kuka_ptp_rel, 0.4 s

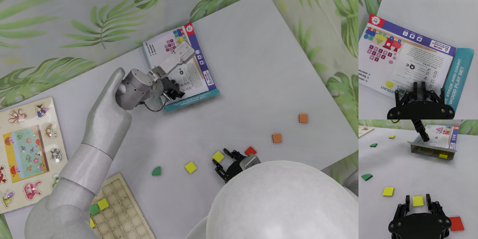R joints -34 44 -51 -115 15 -10 -41, 222 -96 33, 86 28 -43, 31 -95 0, 37. L joints -55 14 75 -70 -30 46 -30, 476 -65 51, 17 -49 -85, -95 -32 -1, 9. Camera 120 92 1124, 23 -11 -97, -44 -90 0

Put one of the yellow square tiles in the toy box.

R: PTP_REL {A1 0.66, A2 -0.28, A3 -0.01, A4 2.16, A5 0.21, A6 -1.16, A7 1.61}
R: GRIP(36.0)
L: GRIP(9.8)
